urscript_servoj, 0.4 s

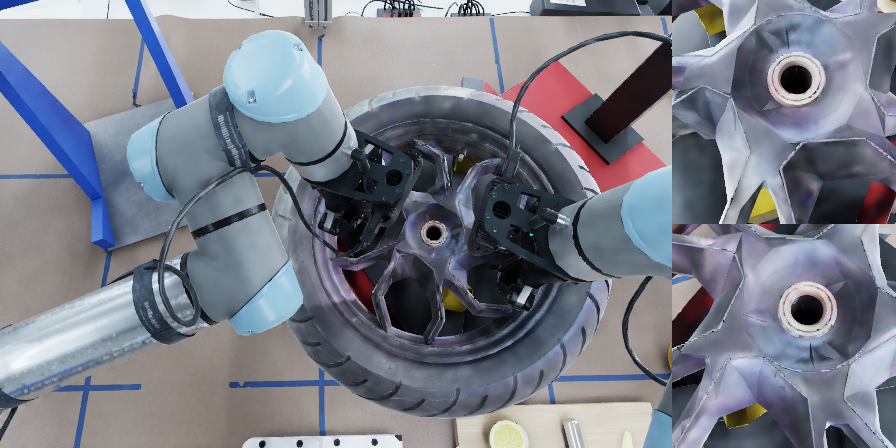R joints 32 -76 133 -100 105 1, 355 -255 227, 16 5 -99, 91 -39 12, 24. L joints -33 -145 -88 -98 -120 47, 441 -75 207, -2 -32 -95, -86 49 -15, 24. Camera 211 -19 794, 33 -2 -94, -3 -100 1
servoj([0.5629, -1.3322, 2.3216, -1.7422, 1.8252, 0.0170]) # right
rq_move(184) # right
servoj([-0.5815, -2.5262, -1.5419, -1.7183, -2.1012, 0.8180]) # left
rq_move(185) # left

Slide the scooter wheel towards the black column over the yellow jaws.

servoj([0.5675, -1.3470, 2.3139, -1.7065, 1.8336, 0.0111]) # right
rq_move(200) # right
servoj([-0.5816, -2.5402, -1.5361, -1.6893, -2.0953, 0.8280]) # left
rq_move(206) # left
